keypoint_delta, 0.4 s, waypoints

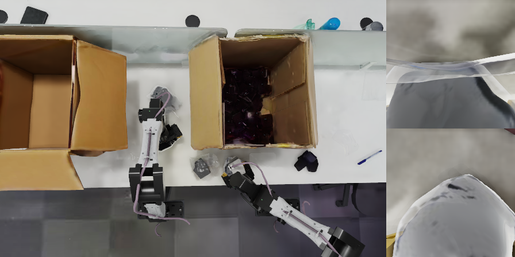R 233 970 -116, -23 90 37, 85 0 52, 75. L -67 953 12, 21 91 -36, 86 0 51, 89. Camera 984, 5 100 8, 100 -5 0

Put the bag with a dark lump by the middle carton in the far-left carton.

R502496503534499526466499482 L499499500466501480535501521
